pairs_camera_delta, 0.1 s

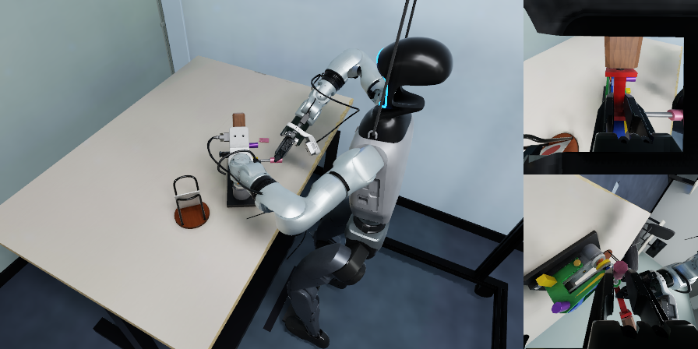R 43 -46 1006, -56 83 0, 4 3 -100, 16. L -62 -67 991, -7 -35 93, 100 -3 7, 14. Camera 843, 1 -69 -73

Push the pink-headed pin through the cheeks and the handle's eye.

R: position x=-7 y=-1 z=+0 rotation rx=+0.0 ry=+0.0 rz=+0.3 grip=-16 | L: rotation rx=+0.0 ry=+0.1 rz=-0.1 grip=-14
